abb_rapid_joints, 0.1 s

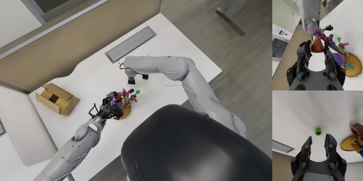R joints 13 -77 -55 -57 -157 16 -48, 509 -185 51, 0 0 -100, -79 62 0, 44. L joints -13 -40 34 -116 57 14 14, 399 -14 303, 36 -91 -19, -69 -13 -71, 40. Camera 189 17 1007, 24 -18 -95, -61 -79 0
T_ROB_R: MoveAbsJ [12.6,-77.1,-54.6,-57.0,-157.0,16.5,-47.9], vmax, fine, tool0;
T_ROB_R: g_MoveTo 44.3;
T_ROB_L: MoveAbsJ [-13.4,-40.0,34.0,-116.2,56.9,13.9,14.0], vmax, fine, tool0;
T_ROB_L: g_MoveTo 39.9;

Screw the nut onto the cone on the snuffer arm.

T_ROB_R: g_MoveTo 45.2;
T_ROB_L: MoveAbsJ [-13.3,-41.1,33.5,-116.3,56.3,14.4,13.1], vmax, fine, tool0;
T_ROB_L: g_MoveTo 16.7;
